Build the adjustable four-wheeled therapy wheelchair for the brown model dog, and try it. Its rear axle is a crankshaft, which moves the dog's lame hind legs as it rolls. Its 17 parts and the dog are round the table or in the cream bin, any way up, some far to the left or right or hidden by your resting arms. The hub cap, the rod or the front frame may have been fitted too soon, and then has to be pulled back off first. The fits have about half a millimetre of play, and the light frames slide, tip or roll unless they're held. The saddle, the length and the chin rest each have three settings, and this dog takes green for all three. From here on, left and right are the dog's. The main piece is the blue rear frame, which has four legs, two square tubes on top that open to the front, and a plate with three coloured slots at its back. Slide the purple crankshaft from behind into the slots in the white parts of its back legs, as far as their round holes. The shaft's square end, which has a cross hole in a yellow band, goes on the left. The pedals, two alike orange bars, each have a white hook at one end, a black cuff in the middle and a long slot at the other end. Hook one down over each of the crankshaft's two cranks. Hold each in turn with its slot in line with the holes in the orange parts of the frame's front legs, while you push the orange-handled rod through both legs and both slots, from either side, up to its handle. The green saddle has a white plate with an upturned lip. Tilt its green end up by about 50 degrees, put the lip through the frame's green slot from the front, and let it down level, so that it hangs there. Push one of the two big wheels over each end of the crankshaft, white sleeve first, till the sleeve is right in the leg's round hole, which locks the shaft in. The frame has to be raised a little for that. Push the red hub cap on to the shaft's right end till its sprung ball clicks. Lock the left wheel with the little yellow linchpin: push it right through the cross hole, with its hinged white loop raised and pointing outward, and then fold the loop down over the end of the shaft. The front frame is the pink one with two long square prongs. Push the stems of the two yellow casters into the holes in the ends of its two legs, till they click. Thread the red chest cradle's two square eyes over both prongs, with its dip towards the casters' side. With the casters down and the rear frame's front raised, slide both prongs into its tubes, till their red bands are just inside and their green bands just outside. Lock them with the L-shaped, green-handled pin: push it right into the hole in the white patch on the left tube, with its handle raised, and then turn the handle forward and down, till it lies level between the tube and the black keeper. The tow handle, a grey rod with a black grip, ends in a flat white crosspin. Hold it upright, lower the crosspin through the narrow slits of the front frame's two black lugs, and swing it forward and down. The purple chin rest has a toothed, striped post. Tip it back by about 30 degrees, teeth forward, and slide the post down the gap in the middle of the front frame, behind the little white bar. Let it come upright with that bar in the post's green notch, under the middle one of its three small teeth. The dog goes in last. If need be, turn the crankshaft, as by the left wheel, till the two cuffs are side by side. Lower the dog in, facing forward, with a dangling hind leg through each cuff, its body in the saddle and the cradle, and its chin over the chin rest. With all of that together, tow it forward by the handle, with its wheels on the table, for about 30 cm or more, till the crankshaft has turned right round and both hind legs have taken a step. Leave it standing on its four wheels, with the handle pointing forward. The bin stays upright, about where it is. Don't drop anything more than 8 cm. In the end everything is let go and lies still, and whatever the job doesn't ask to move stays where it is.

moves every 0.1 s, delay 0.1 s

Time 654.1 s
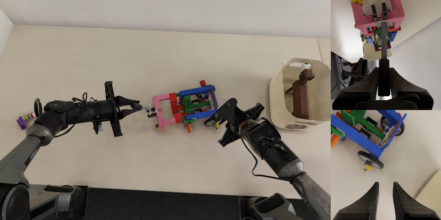C568 R556687315503589546563462568019 L480665321587541528478480596015

R479515503500470470500
R477513504502470470500
R473511504504469471500
R470509504506469471500
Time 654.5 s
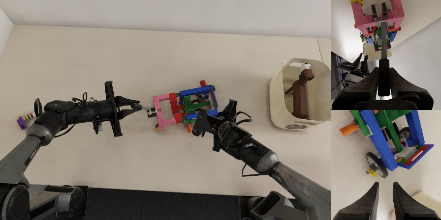C568 R546689318512585552519447583019 L480665321587541528478480596015

R466507502508469472500
R462505501510469473500
R458504498512469475500
R454503496513468476500
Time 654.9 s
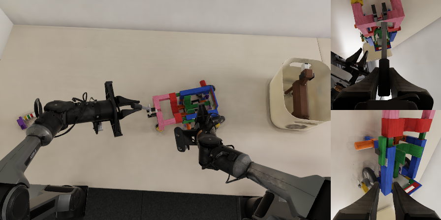C568 R531690319510576564472440575019 L480665321587541528478480596015

R457501494513472480500
R460501492513475482500
R472500493511482487500
R481500495509488490500
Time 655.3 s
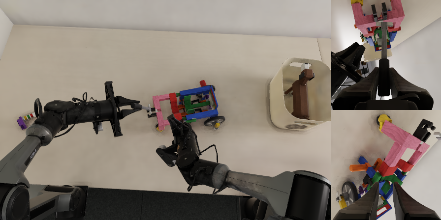C568 R514690317499566575439440552019 L480665321587541528478480596015

R493500499505495493500
R501500502503499495500
R506500503502501496500
R507501503502502496500
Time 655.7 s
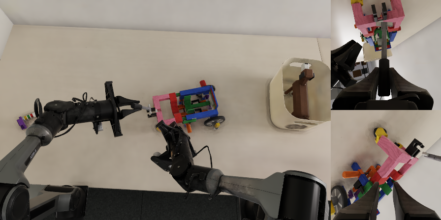C568 R510690316496564577434440546019 L480665321587541528478480596015

R507501503502502496500
R507501503502502496500
R506501503502502497500
R504500502
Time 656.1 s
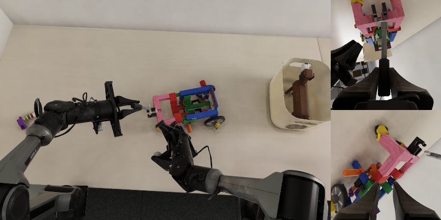C568 R512690317499563578434441546019 L480665321587541528478480596015

R502500501
hold
hold
hold
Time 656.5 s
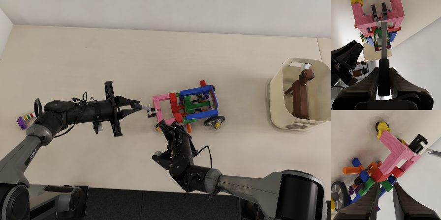C568 R512690317500563578433442546019 L480665321587541528478480596015

L504499501499500505490
L507499501498499509490
L508498503497498512490
L507496505499497513490
L507496506500497513490
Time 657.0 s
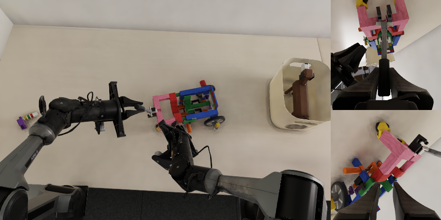C568 R512690317500563578433442546019 L483665320582551525481483597015

L508496507500496513490
L508496507500496513490
L508495508501496512490
L505495508502496509490
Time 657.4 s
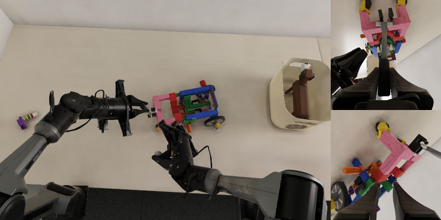C568 R512690317500563578433442546019 L487666320574562525482483597015

L504496508502496507490
L503497508502497506490
L504496509502497506490
L504497509501497506490
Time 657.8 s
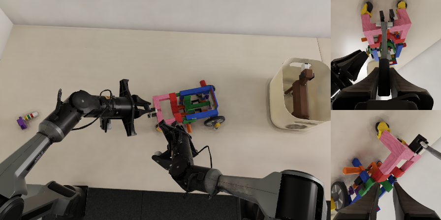C568 R512690317500563578433442546019 L489666320569568525482483597015

L503498508502497505490
L502498508502497503490
L502497508503498502490
L502497509503498502490
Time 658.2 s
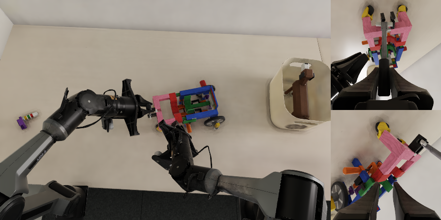C568 R512690317500563578433442546019 L490667320566571525482484597015

L501496508503498501490
L501495508503498501490
L501495508503498500490
L500495508503499500490
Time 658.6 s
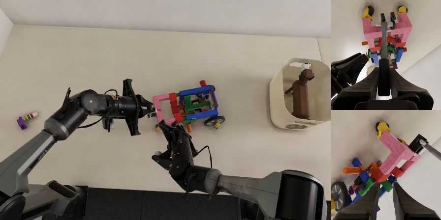C568 R512690317500563578433442546019 L490667320565572525481483597015

L500496507503499500490
L500497504
L500499503
hold
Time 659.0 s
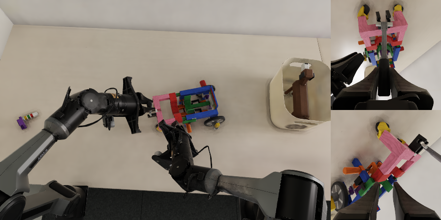C568 R512690317500563578433442546019 L490666322565571527480481596015

hold
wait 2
L500500499501498500490
L499500498501496500490
L499501498501497500490
